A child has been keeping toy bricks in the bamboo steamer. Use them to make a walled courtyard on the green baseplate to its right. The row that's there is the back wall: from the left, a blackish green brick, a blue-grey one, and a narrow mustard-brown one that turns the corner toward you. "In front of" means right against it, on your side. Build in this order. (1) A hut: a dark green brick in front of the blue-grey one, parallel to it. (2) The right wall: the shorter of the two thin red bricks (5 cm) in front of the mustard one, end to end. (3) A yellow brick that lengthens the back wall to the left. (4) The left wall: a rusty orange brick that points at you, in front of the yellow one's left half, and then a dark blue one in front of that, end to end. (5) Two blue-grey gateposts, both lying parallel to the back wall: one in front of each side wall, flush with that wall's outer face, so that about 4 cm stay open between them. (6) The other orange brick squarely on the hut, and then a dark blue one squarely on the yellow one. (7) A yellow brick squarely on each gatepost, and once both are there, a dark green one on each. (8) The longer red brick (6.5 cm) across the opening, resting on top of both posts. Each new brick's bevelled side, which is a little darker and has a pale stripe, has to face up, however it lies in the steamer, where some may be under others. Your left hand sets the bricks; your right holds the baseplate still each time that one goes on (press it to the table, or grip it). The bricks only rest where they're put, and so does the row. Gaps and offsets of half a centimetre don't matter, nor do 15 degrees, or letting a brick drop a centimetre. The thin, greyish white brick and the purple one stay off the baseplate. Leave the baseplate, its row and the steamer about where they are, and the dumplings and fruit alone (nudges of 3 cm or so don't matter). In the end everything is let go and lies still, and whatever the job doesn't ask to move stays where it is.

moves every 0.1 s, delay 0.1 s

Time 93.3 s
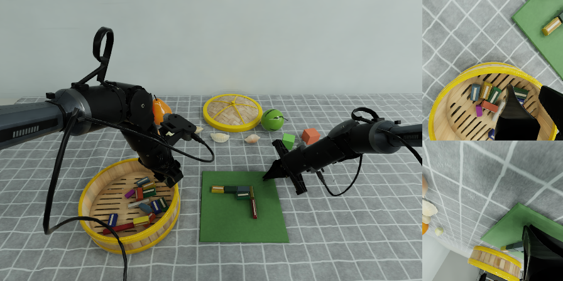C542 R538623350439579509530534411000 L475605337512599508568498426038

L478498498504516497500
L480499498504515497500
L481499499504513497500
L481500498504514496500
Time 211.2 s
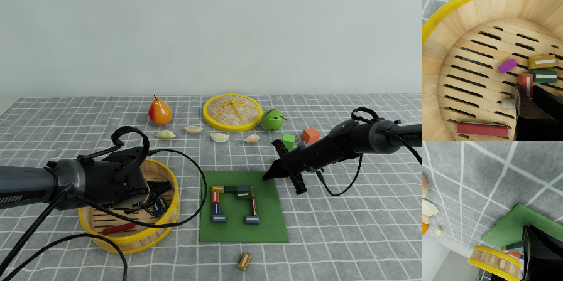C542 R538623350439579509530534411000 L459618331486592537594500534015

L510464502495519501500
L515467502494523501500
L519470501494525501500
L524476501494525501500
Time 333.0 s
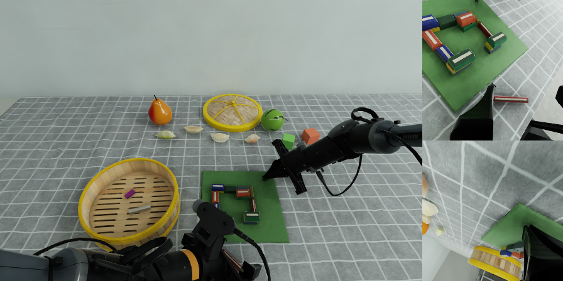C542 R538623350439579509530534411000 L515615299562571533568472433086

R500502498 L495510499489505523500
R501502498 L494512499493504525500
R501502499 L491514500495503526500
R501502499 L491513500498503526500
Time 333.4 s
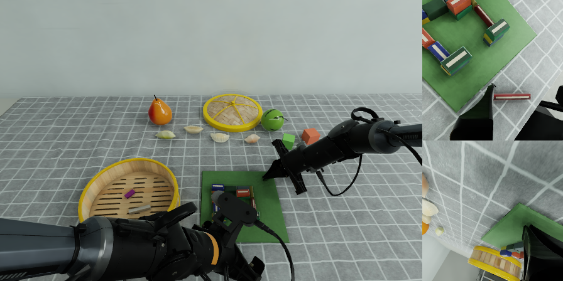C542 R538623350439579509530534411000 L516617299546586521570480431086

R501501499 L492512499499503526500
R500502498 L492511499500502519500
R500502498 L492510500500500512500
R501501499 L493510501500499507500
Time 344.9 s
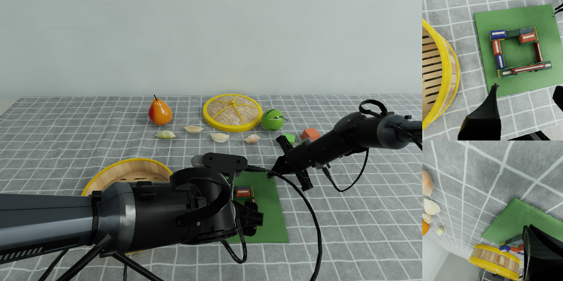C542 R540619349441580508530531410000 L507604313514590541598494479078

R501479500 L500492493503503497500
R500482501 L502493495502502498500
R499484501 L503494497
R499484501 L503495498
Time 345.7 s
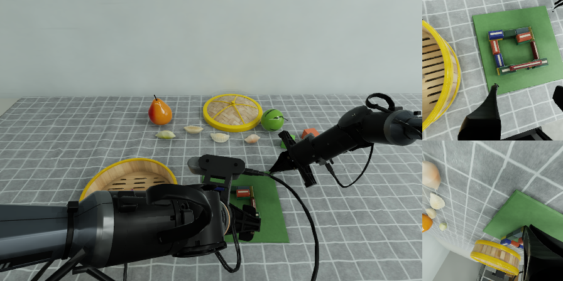C542 R541615349441580509531532411000 L507602312517588543597493476078

R500496500
hold
hold
hold
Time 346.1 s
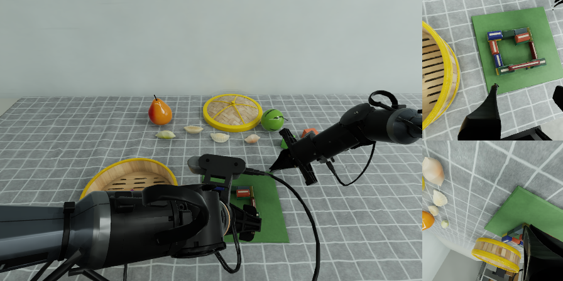C542 R541614349440580509531533411000 L507602311518588544597493475078

hold
R500500500500500500540
R500500500500500500540
R500500500500500500540
R500500500500500500520
R500500500500500500506
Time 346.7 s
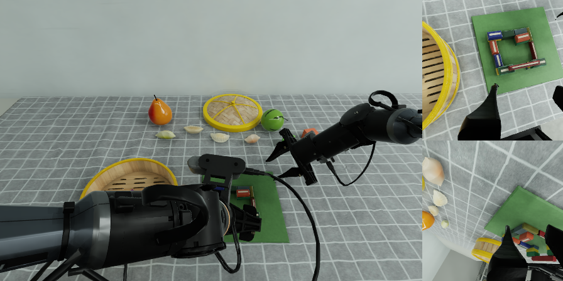C542 R541614349440580509531533411044 L507602311518588544597493475078

hold
hold
hold
hold
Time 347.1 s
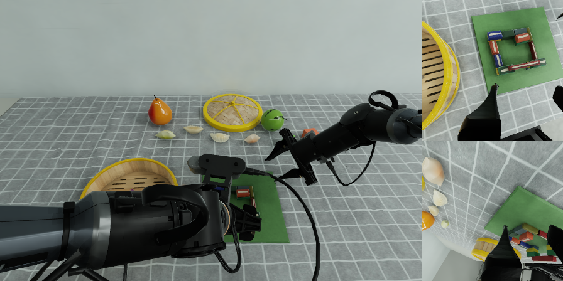C542 R541614349440580509531533411050 L507602311518588544597493475078

hold
hold
hold
hold
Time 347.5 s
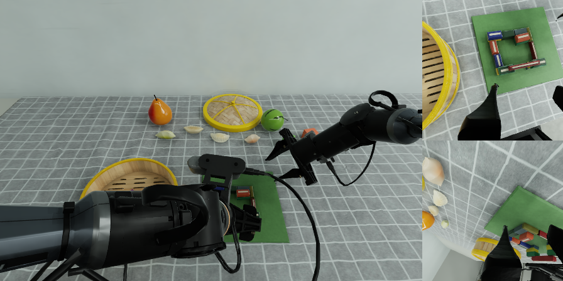C542 R541614349440580509531533411050 L507602311518588544597493475078

hold
hold
hold
hold
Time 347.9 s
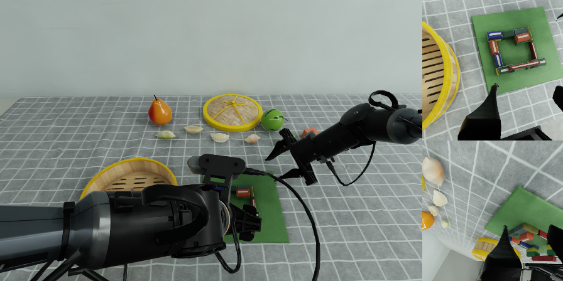C542 R541614349440580509531533411050 L507602311518588544597493475078

done
